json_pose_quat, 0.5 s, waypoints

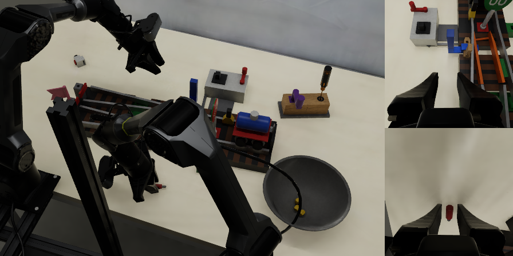R 129 7 15, 13 -32 -94, 92 38 0, 23. L 412 126 132, 13 -63 -76, -98 -19 -1, 30. Camera -360 -317 960, 57 25 -78, 40 -92 0
{"right": {"position": [0.129, 0.007, 0.015], "rotation": [0.144, 0.546, 0.820, -0.099], "gripper": 0.023}, "left": {"position": [0.412, 0.126, 0.132], "rotation": [0.216, 0.723, -0.600, 0.267], "gripper": 0.030}}

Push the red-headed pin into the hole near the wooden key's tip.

{"right": {"position": [0.129, 0.006, 0.014], "rotation": [0.144, 0.551, 0.816, -0.100], "gripper": 0.016}, "left": {"rotation": [0.217, 0.721, -0.602, 0.265]}}
